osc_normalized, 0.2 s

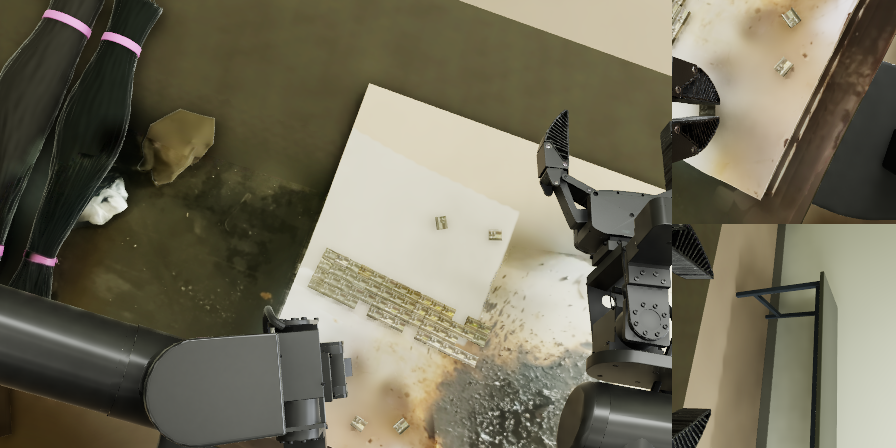R 591 -222 156, 95 13 -27, 13 -99 -3, 105. L 256 28 54, 3 -4 -100, -31 95 -4, 11. Camera 285 9 977, 15 3 -99, 23 -97 0

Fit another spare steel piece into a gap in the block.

[0.000, 0.000, 0.000, 0.000, 0.000, 0.000, -1.00, 0.088, -0.050, 0.001, -0.058, -0.026, 0.516, 1.00]
